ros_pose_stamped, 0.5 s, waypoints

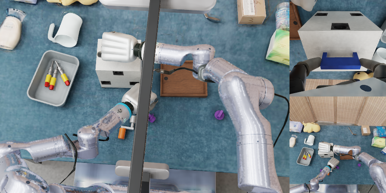R 461 112 193, 31 2 -95, -7 100 0, 69, tips 1 91 125, -10 150 141, -17 88 82, -34 80 76, -54 84 76. L 319 12 32, -25 -24 -94, 86 -51 -9, 29, tips -9 99 122, 7 123 147, 12 80 78, 30 77 73, 48 81 67. Camera 2 -10 1221, 30 3 -95, 9 -100 0
right_pose: {position: {x: 0.4605, y: 0.1124, z: 0.1926}, orientation: {x: -0.034, y: 0.987, z: 0.007, w: 0.158}}
right_gripper: {position: 0.0691}
right_thumb: {thumb_x: 0.0008, thumb_y: 0.0912, thumb_z: 0.1246}
right_index: {index_x: -0.0097, index_y: 0.1501, index_z: 0.1411}
right_middle: {middle_x: -0.0165, middle_y: 0.0878, middle_z: 0.0820}
right_ring: {ring_x: -0.0338, ring_y: 0.0796, ring_z: 0.0755}
right_little: {little_x: -0.0537, little_y: 0.0842, little_z: 0.0756}
left_pose: {position: {x: 0.3192, y: 0.0115, z: 0.0323}, orientation: {x: 0.852, y: 0.494, z: -0.169, w: 0.044}}
left_gripper: {position: 0.0287}
left_thumb: {thumb_x: -0.0093, thumb_y: 0.0987, thumb_z: 0.1224}
left_index: {index_x: 0.0074, index_y: 0.1231, index_z: 0.1465}
left_middle: {middle_x: 0.0123, middle_y: 0.0804, middle_z: 0.0777}
left_ring: {ring_x: 0.0305, ring_y: 0.0768, ring_z: 0.0727}
left_little: {little_x: 0.0477, little_y: 0.0813, little_z: 0.0666}

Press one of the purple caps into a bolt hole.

right_pose: {position: {x: 0.4604, y: 0.1124, z: 0.1925}, orientation: {x: -0.034, y: 0.987, z: 0.007, w: 0.158}}
right_gripper: {position: 0.0228}
right_index: {index_x: -0.0097, index_y: 0.1495, index_z: 0.1411}
left_pose: {position: {x: 0.3157, y: 0.0076, z: 0.0179}, orientation: {x: 0.852, y: 0.494, z: -0.170, w: 0.044}}
left_gripper: {position: 0.0236}
left_thumb: {thumb_x: -0.0093, thumb_y: 0.0987, thumb_z: 0.1225}
